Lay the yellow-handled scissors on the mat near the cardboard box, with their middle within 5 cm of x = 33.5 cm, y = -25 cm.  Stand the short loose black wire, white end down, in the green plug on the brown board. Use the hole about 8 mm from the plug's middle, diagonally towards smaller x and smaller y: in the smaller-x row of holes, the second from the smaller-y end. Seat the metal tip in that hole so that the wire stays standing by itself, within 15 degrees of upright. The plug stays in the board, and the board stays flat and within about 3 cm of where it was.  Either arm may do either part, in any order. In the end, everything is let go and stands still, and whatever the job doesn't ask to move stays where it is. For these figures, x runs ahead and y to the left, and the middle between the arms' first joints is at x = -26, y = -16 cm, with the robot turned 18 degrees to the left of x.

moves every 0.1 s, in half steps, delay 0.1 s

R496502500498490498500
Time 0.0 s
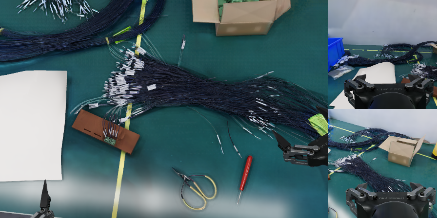C573 R568700308461557572588498548102e598661165 L433702277494528596600501506102e444645120

R494504499499480496500
R494508499497466492493
R492514499495458489493e608456560
R492516499496448485488e621446581
R489520495494442485492
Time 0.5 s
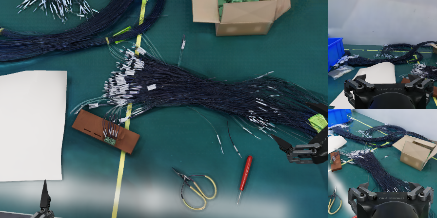C573 R564701307444562555567495574094e615655177 L433702277494528596600501506102e444645120

R492520499494442485489
R492518501494440485492
R490518501494440485489
R492518501496442483492
R490518499494440485489
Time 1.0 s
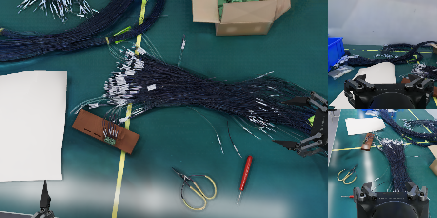C573 R560705305433572518518493598078e636637209 L433702277494528596600501506102e444645120

R490518499494440485492
R496520501494440483489
R500520496494446483493
R514518500496466483495
R509526489496460483492e440394630
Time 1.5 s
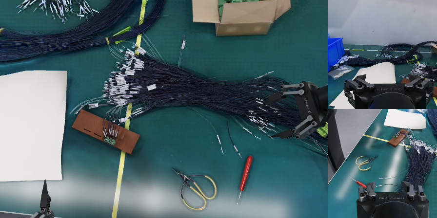C573 R557708306440579485471496596065e638604250 L433702277494528596600501506102e444645120

R493526489499446488493e432442625
R484526498507440489490
R484528500511440489493
R482528496511440491490
R480526500511440493493
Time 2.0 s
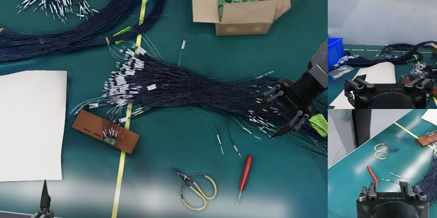C573 R555715304462585464427496569051e623590276 L433702277494528596600501506102e444645120

R480528498511440493490e450510558
R480526498513440494493e456516549
R478524497513440496489
R478522495511440495492
R480522496511440493489
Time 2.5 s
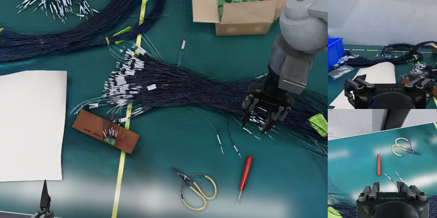C573 R552721304489591461402496520036e609591290 L433702277494528596600501506102e444645120

R481520494511440493493
R475524491506440497491e451518538
R473530491502442496494e445526540
R473532493494450497495
R471528492488458497500
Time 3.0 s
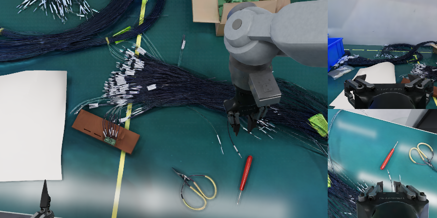C573 R546728302511593465405500469025e591590300 L433702277494528596600501506102e444645120

R488522501493472495500e284414540
R511510511497476490500e315434515
R518502514501488492500
R509500507
R505500505
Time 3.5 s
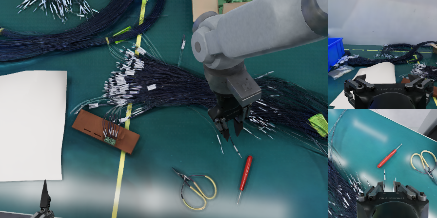C573 R544731302519591464411500454024e562582306 L433702277494528596600501506102e444645120

hold
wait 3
R507516493498498500500
R514534484498496498500
R517546476496494498500
R519546476496492498500
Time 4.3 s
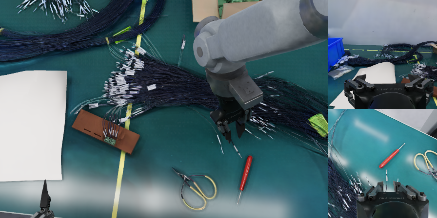C573 R547736300521591463412501452024e562585307 L433702277494528596600501506102e444645120

R510538483
R506530487
R503520494
R502512496
R500510500
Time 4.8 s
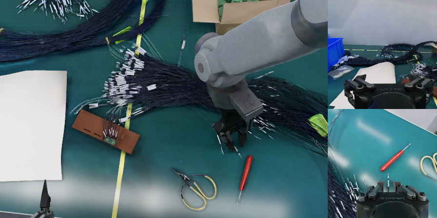C573 R548743298522590463413501450024e561591309 L433702277494528596600501506102e444645120

R500510500
R500508498
R500508498
R500508500
R500508500
R500508498
R500508498
R500508500
R500508500
R500508498
R500508498
R500508500
R500508500
R500508498
R500506498
R500506500
R500506500502498500477
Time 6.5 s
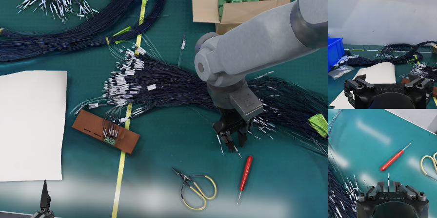C573 R548743298522590463413500450024e561591309 L433702277494528596600501506102e444645120

R500506498502498500477
R504504500500500500486
R500500500
R500500500
hold
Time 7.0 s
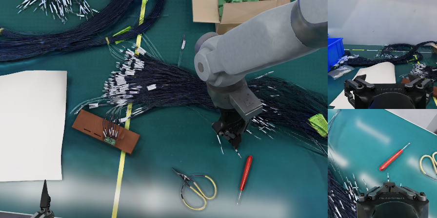C573 R548743298521590463413500451000e561591309 L433702277494528596600501506102e444645120

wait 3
R500500500500500500514
R500498500500500500509
R500498498500500500512
R495498495500500502506
R495500495500500502505
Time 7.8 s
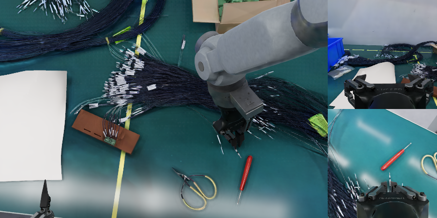C573 R548743299522590463413501450011e561591309 L433702277494528596600501506102e444645120

R495500495
hold
hold
hold
hold
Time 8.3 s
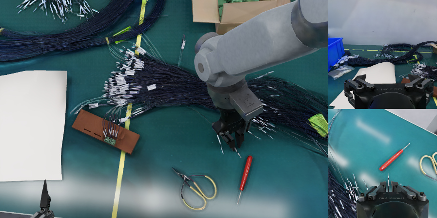C573 R548743298521590463413500450014e561591309 L433702277494528596600501506102e444645120

hold
R500502502
R500504502
R502504500
R502504500
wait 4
R500504500500500500495
R500504500500500500495
R502504502500500500488
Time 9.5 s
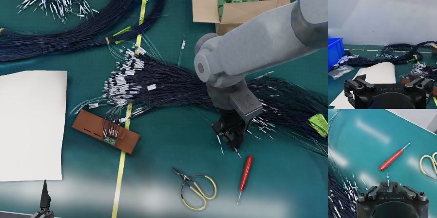C573 R547743298521590463413499450009e561591309 L433702277494528596600501506102e444645120

R504502502500500498492
R505502505
R505502505
R504502502
R504502502
R504502502
R504502502
R504502502
R504502502
R504502502
R504502502
R504502502
R504502502
R504502502
R504502502
R504502502
R504502502
R504502502
R503490504
R503480504
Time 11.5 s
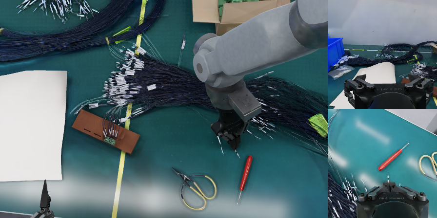C573 R547743298521590463413500450002e561590309 L433702277494528596600501506102e444645120

R499462510
R494450515
R492454519
R490462517
R495478507
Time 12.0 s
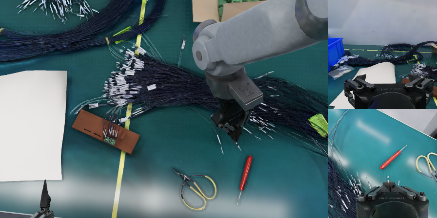C573 R546734301521590463413499451002e560584307 L433702277494528596600501506102e444645120

R503490504
R502496498
R500496498
R500496498
R500496498
hold
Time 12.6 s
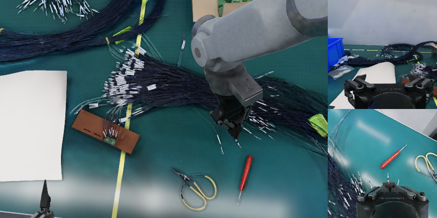C573 R546733302521590463413500450002e557581306 L433702277494528596600501506102e444645120

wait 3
R490500499503498506500
R480498500507496511500
R462494495514492518499
R450494496517490522499
R441490489519488528499e560482487
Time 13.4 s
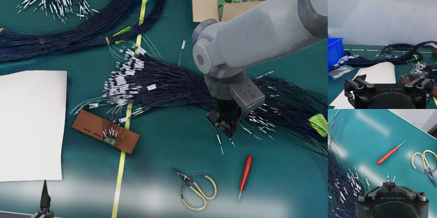C573 R540732302513595472416496446002e562578304 L433702277494528596600501506102e444645120

R435490490522486533499e570488486
R431490485522486533499
R433490486522484533499
R433490488522484533499
R433488486522486533499
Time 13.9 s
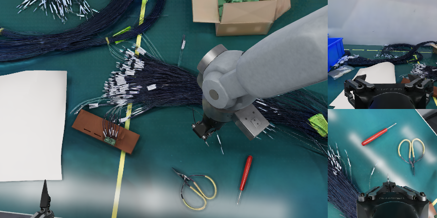C573 R524731302487599494427486433002e574576302 L433702277494528596600501506102e444645120

R433488486522486531499
R435490486522486531499
R435492486520486533499e536538504
R437494484520486531499e533544508
R437494488522486531499
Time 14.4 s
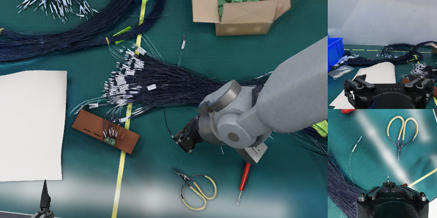C573 R507728301459590511442484420002e581582302 L433702277494528596600501506102e444645120

R435492486522486533499
R441496489520486531499
R443498487521486529499
R441498491522488531499
R443498491522488531499e517584510
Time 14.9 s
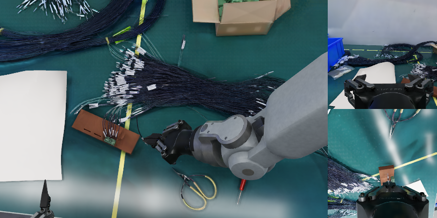C573 R489725299432570522459488410002e583595305 L433702277494528596600501506102e444645120

R450502494521486529499e532592502
R451500502520488531499
R453508508519492527499
R455518509516494520499e513588494
R464522512510494515499e526576487
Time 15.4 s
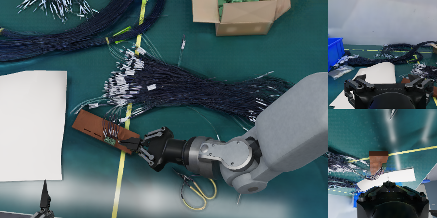C573 R476725298415548522472496404002e585613307 L433702277494528596600501506102e444645120

R483524520507498511499
R492514515505500507499
R497506506
hold
R498498504
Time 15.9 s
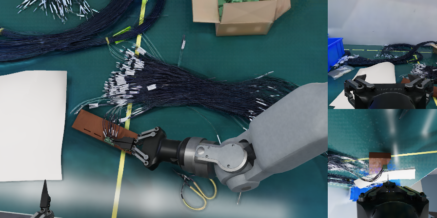C573 R474728300413543523474498404002e587623306 L433702277494528596600501506102e444645120

R498498504
R498498504
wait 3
R498506504
R495512505
R496516503
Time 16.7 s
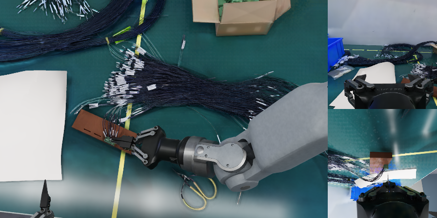C573 R473729301413542524473498404002e587624305 L433702277494528596600501506102e444645120

R496514501e511518493
R498512500e515518492
R500510502
R500510500
R500510500
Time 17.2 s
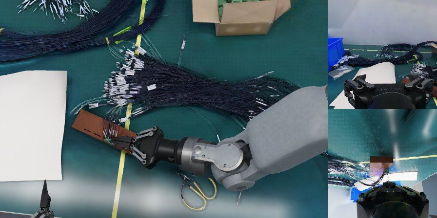C573 R473732301412542524473498404002e587627305 L433702277494528596600501506102e444645120

R500510498
R502514498
R502514498
R504512499
R504512499
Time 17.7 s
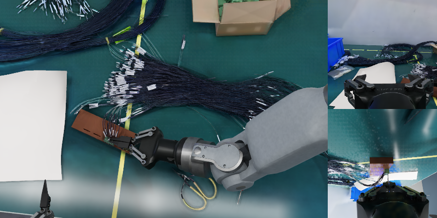C573 R472732301412541524473498404002e587628305 L433702277494528596600501506102e444645120

R506512499
R506512499
R506512499
R506512499
R506512499
R506512499
R504512499
R504512499
R506512499
R506512499
R506506499
R506500499
R504494499
R504488499
R504494499
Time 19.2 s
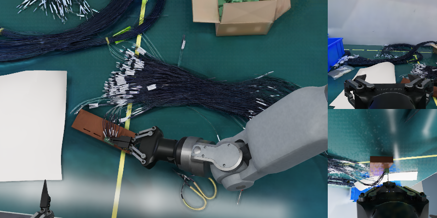C573 R472731301412542524473498404002e587627305 L433702277494528596600501506102e444645120

hold
hold
hold
hold
hold
hold
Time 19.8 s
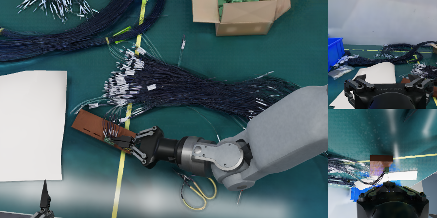C573 R473731301412542523473498404002e587626305 L433702277494528596600501506102e444645120

hold
R498500500
R498502500
hold
R498504500
R498506500
R500506500
R500508500
R500510500
R500506500
Re508504497
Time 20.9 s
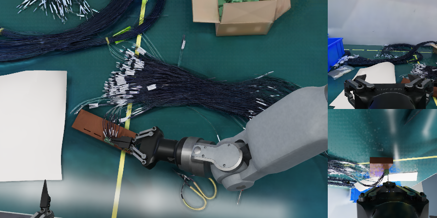C573 R472732301412542523473498404002e587627305 L433702277494528596600501506102e444645120

hold
hold
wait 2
R500502500
R500504500
R500506500
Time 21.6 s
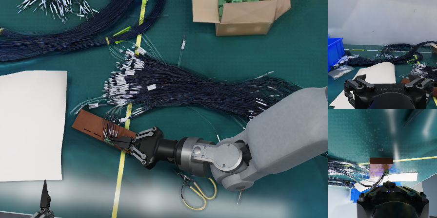C573 R473733301413542523473498404002e588628304 L433702277494528596600501506102e444645120

hold
R498502500
R498504500
hold
hold
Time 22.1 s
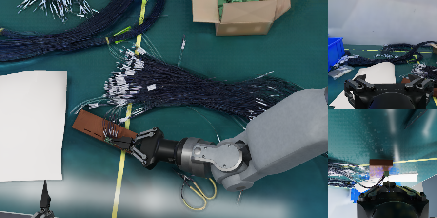C573 R473733301412542524473498404002e588629304 L433702277494528596600501506102e444645120

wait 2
R500502500500500498514
R500502500500500498506
R498500500500500500512
R498496500500500500508
R500498500500500500508
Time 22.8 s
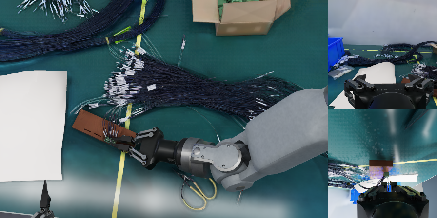C573 R473734301413543523473498404014e588629304 L433702277494528596600501506102e444645120

hold
hold
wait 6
R517488496
R535476490
R563468478497502496500
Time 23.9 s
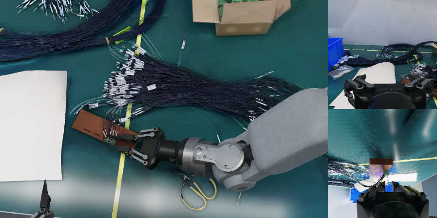C573 R476731300412542523473498404016e591625303 L433702277494528596600501506102e444645120

R579464467495504493500
R584468460488516480500
R584478454482526468500e562438467
R576474441478526465500e546440473
R576480439476526465500
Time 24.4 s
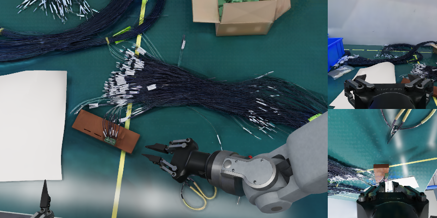C573 R497726291428563531457495410016e604613297 L433702277494528596600501506102e444645120

R576490437476524465505
R576498437478524465505
R578508439480524463512
R574514441480524465509
R559514449481520472511
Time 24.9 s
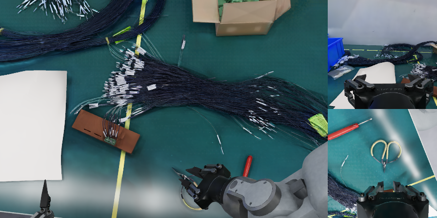C573 R519727278462587530435498424027e607607295 L433702277494528596600501506102e444645120

R550514456485516476507
R532510472490510485506
R519508478493506489500e476500515
R509504491497504494500e478496513
R501500494
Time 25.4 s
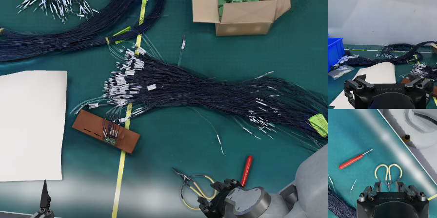C573 R527730271477594525428501431035e604609298 L433702277494528596600501506102e444645120

hold
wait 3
R496518503
R493534509500498500500
R491548511
R490550513
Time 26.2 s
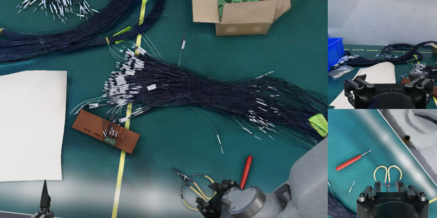C573 R526735272477594525428501430035e600611300 L433702277494528596600501506102e444645120

R493546511e455514525
R493538509e451506524
R499528506
R502522500
R502514498500498500494
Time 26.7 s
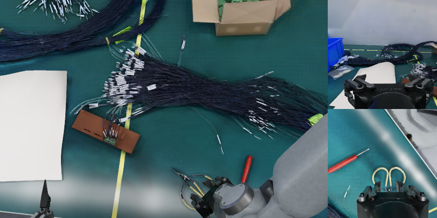C573 R524743274477594525428501430035e592615304 L433702277494528596600501506102e444645120

R502508496500498500494e470490514
R504504497498500500466e470486512
R504504499498498498469
R504504502500500498481
R502502502500500500487
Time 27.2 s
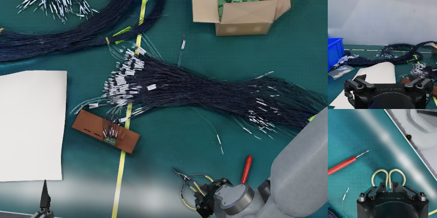C573 R524743274477594524429501430014e589614305 L433702277494528596600501506102e444645120

R502502500500500500487
R502502500500500500487
R502484502
R502466502
R501444508
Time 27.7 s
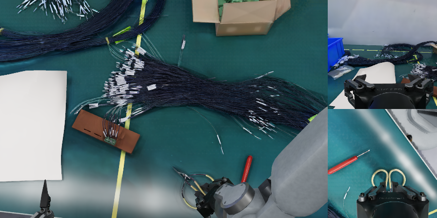C573 R525741274477594525429501430014e590611305 L433702277494528596600501506102e444645120

R503436512
R500442516e520434484
R501454512e516446486
R501476506
R500490500
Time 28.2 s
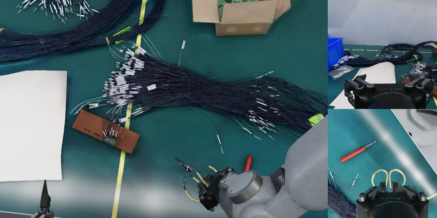C573 R525729278476594525429501430014e594599302 L433702277494528596600501506102e444645120

hold
hold
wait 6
R505500521
R509500541
R516500581
